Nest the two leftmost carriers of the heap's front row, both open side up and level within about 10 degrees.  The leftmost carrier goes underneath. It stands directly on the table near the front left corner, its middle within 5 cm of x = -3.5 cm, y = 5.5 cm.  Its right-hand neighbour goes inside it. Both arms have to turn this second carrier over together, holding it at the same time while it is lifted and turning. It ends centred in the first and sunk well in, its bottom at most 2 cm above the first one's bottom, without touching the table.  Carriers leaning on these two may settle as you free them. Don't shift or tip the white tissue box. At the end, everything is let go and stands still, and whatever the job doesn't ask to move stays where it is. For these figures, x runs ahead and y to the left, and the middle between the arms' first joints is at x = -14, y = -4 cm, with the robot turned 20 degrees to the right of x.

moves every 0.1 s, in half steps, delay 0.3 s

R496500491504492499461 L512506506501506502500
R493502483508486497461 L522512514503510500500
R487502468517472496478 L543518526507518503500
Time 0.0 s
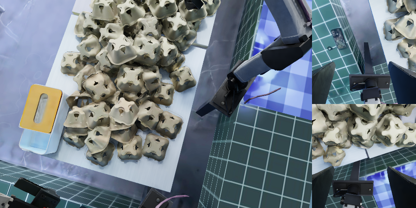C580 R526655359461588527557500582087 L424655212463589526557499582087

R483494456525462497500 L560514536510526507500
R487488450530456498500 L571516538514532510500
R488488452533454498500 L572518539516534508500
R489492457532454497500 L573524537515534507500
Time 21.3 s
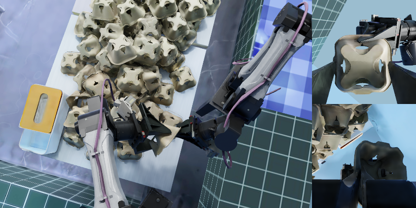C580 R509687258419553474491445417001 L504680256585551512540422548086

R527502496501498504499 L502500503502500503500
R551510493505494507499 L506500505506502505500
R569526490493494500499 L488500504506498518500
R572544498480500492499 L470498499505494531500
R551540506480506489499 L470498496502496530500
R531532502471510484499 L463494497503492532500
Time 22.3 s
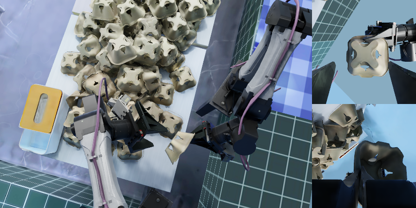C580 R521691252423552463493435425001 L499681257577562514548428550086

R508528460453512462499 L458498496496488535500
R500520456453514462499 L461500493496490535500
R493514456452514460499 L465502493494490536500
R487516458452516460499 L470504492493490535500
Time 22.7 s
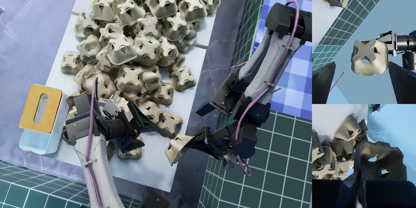C580 R523697247429555456478424439001 L492682258567572516555437554086

R487516458452516460499 L473504493493490535500
R484518457454516459499 L478506493493492535500
R483518458454516459499 L481506494494492536500
R480516458454514459499 L485506496494492536500
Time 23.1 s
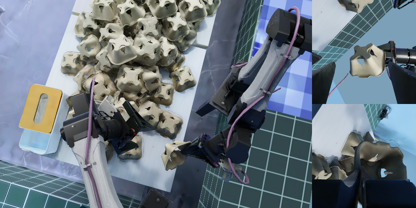C580 R520699241435556449461418459001 L488684257557581514560448560086

R483516458455514458499 L489506495493494535500
R483516458454514456499 L487506495494492533500
R484514457453514458499 L485506496494492533500
R484516457454512456499 L482504496496492535500
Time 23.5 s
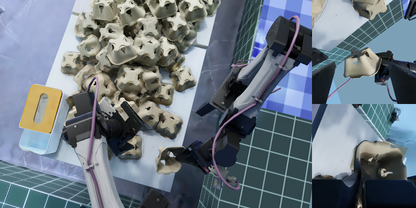C580 R516702235440556443444420481001 L486687257545589510564460565086

R487518458456512455499 L482504496496492535500
R488522459456512455499 L479504495496492535500
R488522459456512455499 L478504496495492538500
R490536465459510456499 L475508496493490542500
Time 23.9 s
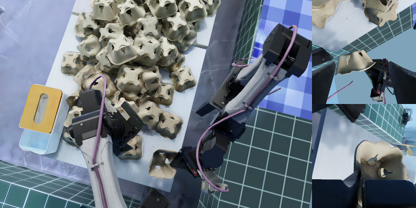C580 R512705229445553435429429502001 L484689256534594506566472569086

R494542470463508458499 L475510496492490545500
R499540478472506464499 L475508496495490541500
R509540489483504473499 L478508496496490535500
R511536495489502481499 L479506495498492531500
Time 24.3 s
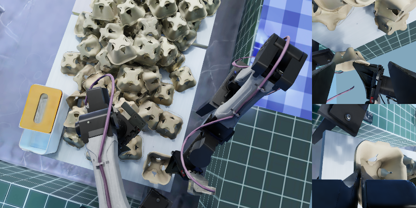C580 R508709224449547428419445521001 L482692256520598501567486573086

R511538502495500486499 L482506496498494528500
R513542508498500487499 L484506494496494525500
R514544512501502487499 L487506492496496522500
R515544514501502487499 L487506492496496522500
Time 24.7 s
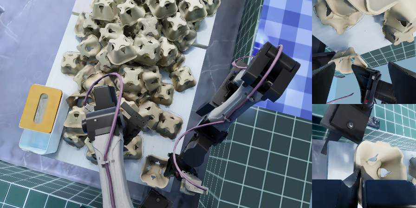C580 R507712221452544424416453526001 L480693256508600499565496576086

R513542515502502489499 L490508493496496522500
R513542515502502489499 L490510493495496521500
R512536514502502489499 L490508493497498517500
R512530514503502490499 L491508491498500514500
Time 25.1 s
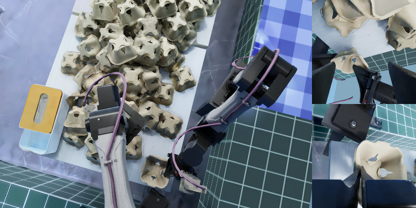C580 R507716221453544424415454526001 L479693256502600497564501577086

R512524514501502492499 L494508492498500511500
R511522512501502492499 L495508493498500511500
R512522514503500490499 L497506492497500510500
R512524514503500490499 L497506492497502510500
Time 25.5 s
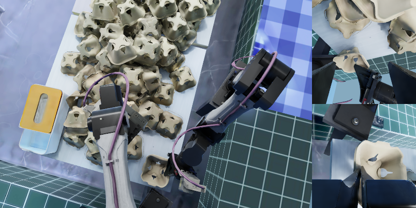C580 R507717221453545424415455526001 L478694256499600497563504578086

R511522512503502490499 L497506492497502510500
R511522512503502490499 L497506492497502510500
R509522513501502492499 L497506492497502510500
R509522513501502492499 L497506492497502510500
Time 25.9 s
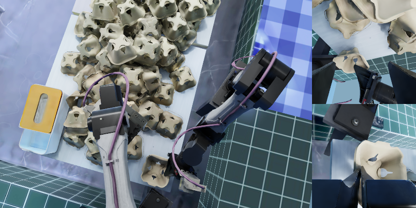C580 R508717221453544424415455526001 L478694256498600497562504578086

R509522513503502490499 L497506492497502510500
R510524515503502490499 L497506492499500508500
R510524515503502490499 L497506492
R510524515503502490499 L497502495
R510522515503502490499
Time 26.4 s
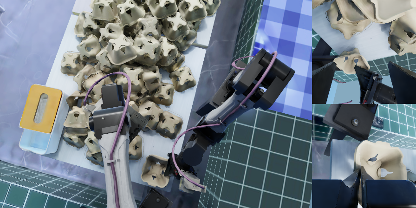C580 R508717221453544424415455526001 L478694255495600495563506577086

R512524514503502490499
R512524514503502490499
R512524514503502490499
R512524514503502490499 L502496499
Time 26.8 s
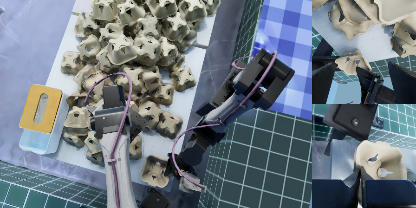C580 R508717221453544424415455526001 L477695255494600495563508578086

R510524515503502490499 L502494499
R508520511503502493499 L500494500
R506514508 L500496500
R505510507 L500496500
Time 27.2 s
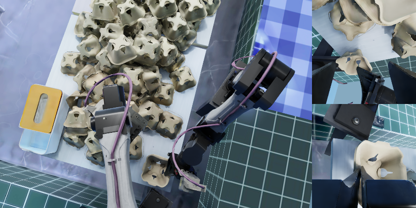C580 R508718222453545424414456526001 L477695255494600495562508578086

R503508505 L500496500
R503508505 L502496499
R503508505500500497540 L502496499
R503508505500500497540 L500496500
R503508505502500496533
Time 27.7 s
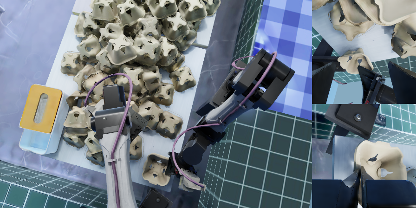C580 R508719222453546424414457526001 L477695255494600495562508578086

R503508505500500497508
R503508505
R502506503
R502506503
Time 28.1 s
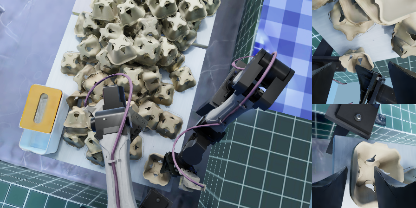C580 R509719222454546424414457526047 L477695255494600495562508578086

R502506503
R504482502 L505492489505498507500
R506456501 L508486477509494513500
R506420505490502500500 L513478464512492521500
R502376499473504504500 L512476462515488524500
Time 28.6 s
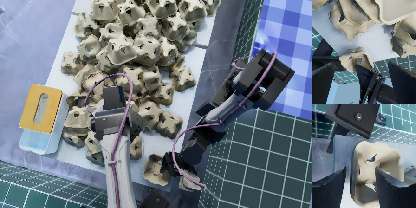C580 R509720223454548425413457526047 L478695254493600496562507578086

R500372500471504504500 L508480463515486524500
R497396524465510496500 L506486467513484522500
R494412543460514492500 L502490469513484522500
R501442539469510490500 L499494481509486516500
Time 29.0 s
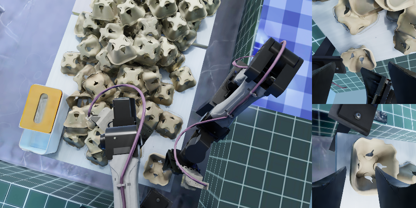C580 R511710225454546424413460528047 L481690248483598505560507580086

R504458544466510487500 L498496484506486515500
R504462554462512485500 L501498484506488515500
R498460570457516484500 L507498483507490517500
R500456569454516484500 L507496485510488517500
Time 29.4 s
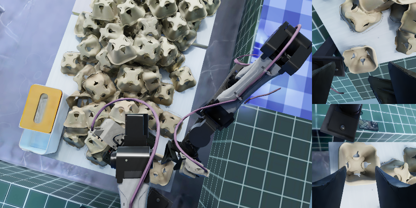C580 R509699232449534421415468541047 L482688244474596511555505584086

R499462567454514481500 L510498490510488517500
R499468564453514479500 L514502495508488519500
R492468562452514478500 L520504501508490519500
R490470559454512476500 L523506505509490520500
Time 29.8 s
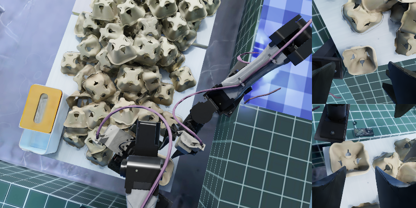C580 R506694245440520422420484558047 L485687241466593516552504585086

R483470556454512474500 L531508512509490520500
R481468553454512474500 L536512519511490522500
R476466549454512474500 L540520528509490523500
R472468547454512474500 L541520537510490525500
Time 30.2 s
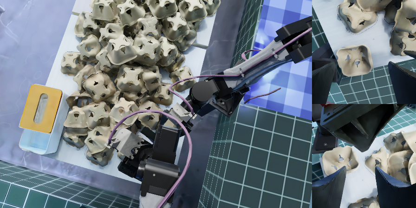C580 R501689257432507427427506568047 L491686242459588523552502586086

R468470545454512474500 L544520545513490525500
R463464541454512474500 L547516555517490524500
R458454537451512476500 L550516563522490524500
R452442536450512482500 L549520566522490524500
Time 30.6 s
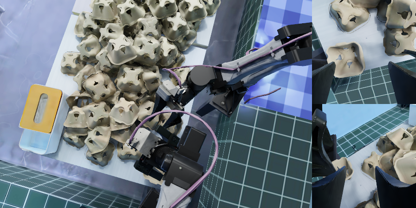C580 R495684267425500434437530572047 L500691245449582526551505586086

R450438533450512482500 L548528567522492524500
R450440530450512482500 L545532566520492525500
R449438524450512484500 L539536565519494523500
R446438524448514485500 L535538563519494520500
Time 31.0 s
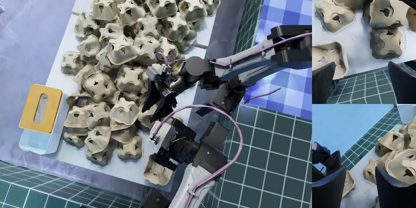C580 R488680274419495442449554567047 L509695253440574531549503587086

R446438521448516485500 L525540559517496517500
R446438521448518485500 L519542555516496516500
R458448517461514491500 L512528541509498513500
R462450512464514494500 L506526533507498510500
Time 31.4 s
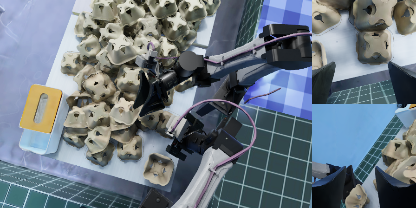C580 R481674276415490448458573554047 L514702261432565535547502588086

R464452508468514496500 L502524530506498508500
R463452509468514496500 L500526527503498508500
R471458504476510500500 L498524521500498507500
R477462499478508501500 L496520518500498507500
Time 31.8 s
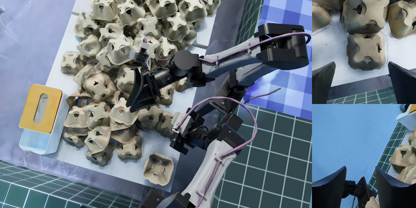C580 R475669279411487457468586540047 L515707265429560536546500589086

R479464495481508501500 L493520515
R478460496481508501500 L492522513
R478462496481508501500 L489526508497498507500
R479464498481508501500 L483528504495496506500
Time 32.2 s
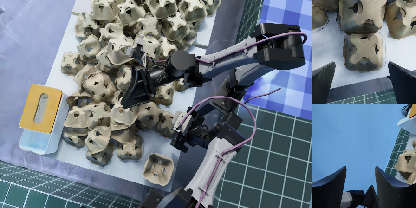C580 R472667280409486461472590533047 L516708266428559537546500589086

R478468496481506501500 L480532499493496507500
R483472497487504502500 L480530499491496509500
R488474496491504504500 L480528499491496509500
R494472495495502506500 L481526501493498507500
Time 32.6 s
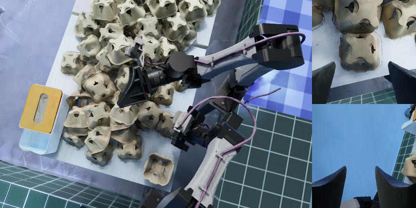C580 R469665280407485466475593526047 L516709267429559538546497589086

R494474495496502505500 L482524503493498507500
R495474493497502507500 L483522500491498509500
R494474492499502506500 L483520500491498509500
R494474492499502506500 L484520502493498507500
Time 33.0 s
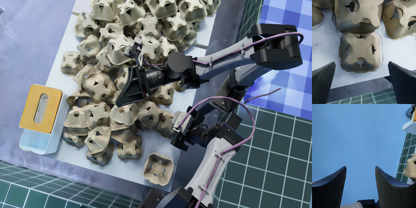C580 R469664280407485467476594524047 L516710267429559538545497589086

R495474493499502506500 L484520502493498507500
R495474493500502507500 L484520502493498507500
R495474493500502507500 L484520502493498507500
R495474493500502507500 L483520500491498509500
